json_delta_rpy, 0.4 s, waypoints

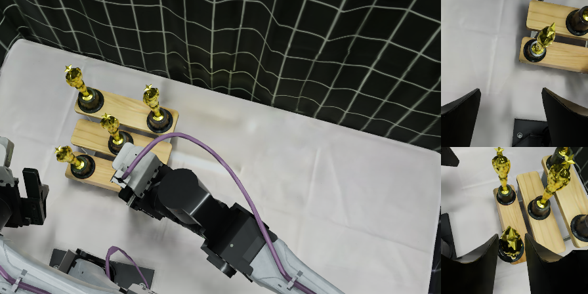R 176 170 225, 29 87 -40, 95 -31 1, 30. L 129 353 208, 74 7 -67, 11 -99 2, 70. Camera 55 -5 1057, 24 5 -97, 21 -98 0

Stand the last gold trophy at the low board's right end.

{"right": {"position": {"x": 15.1, "y": 3.1, "z": -55.9}, "rotation": {"roll": -1.8, "pitch": 0.6, "yaw": -3.0}, "grip": 0.00}, "left": {"position": {"x": 0.5, "y": -0.1, "z": 0.0}, "rotation": {"roll": 0.1, "pitch": 0.2, "yaw": -0.2}}}
